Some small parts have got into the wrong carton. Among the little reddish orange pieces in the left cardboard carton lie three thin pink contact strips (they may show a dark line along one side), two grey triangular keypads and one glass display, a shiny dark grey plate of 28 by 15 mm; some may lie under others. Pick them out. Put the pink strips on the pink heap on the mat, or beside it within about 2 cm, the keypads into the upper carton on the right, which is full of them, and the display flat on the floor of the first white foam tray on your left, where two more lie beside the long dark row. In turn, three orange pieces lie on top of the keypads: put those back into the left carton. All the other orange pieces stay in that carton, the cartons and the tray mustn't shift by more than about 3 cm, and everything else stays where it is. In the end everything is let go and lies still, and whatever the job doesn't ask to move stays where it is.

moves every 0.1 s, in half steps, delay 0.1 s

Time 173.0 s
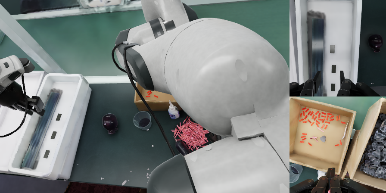C558 R481678364498600500599502512004e513563259 L369665339500600500598500482040e381545232

R451566517500518496496
R459574518500518496496
R468582519502520496496
R470592519501522494496
R480572518501518494496
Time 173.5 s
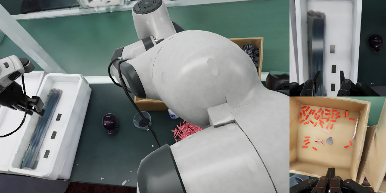C558 R474692363497600500600503502004e510567264 L369665339500600500598500482040e381545232

R486572519501516494496
R492566521501516494496
R496564520501516494496
R496554520501512494496
R496550520501510494496
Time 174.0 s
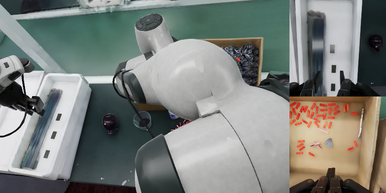C558 R472703363497600500600503495004e508573268 L369665339500600500598500482040e381545232

R496542520501510494496
R496538518501508494496
R496534518501508494496
R496532516501508494496
R496526516501506494496
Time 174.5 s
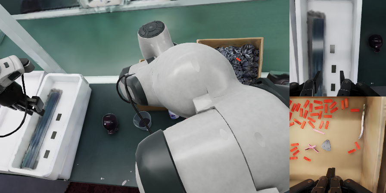C558 R472709364497600500600503492004e507576271 L369665339500600500598500482040e381545232

R496526516501506494496
R496526516501504494496
R496526516501504494496
R496522516501504494496
R496518516501504494496
